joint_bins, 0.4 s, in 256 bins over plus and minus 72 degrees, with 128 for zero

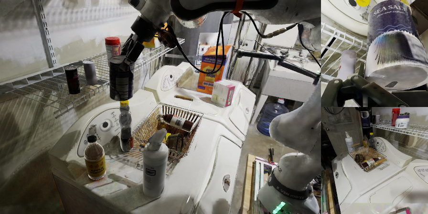R joints -101 13 114 -102 6 129 -31, 648 135 413, 45 39 -80, -64 77 2, 86. Camera 270 648 634, 34 -78 -52, -91 -42 5

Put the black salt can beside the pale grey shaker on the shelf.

126 103 111 143 149 124 134 132
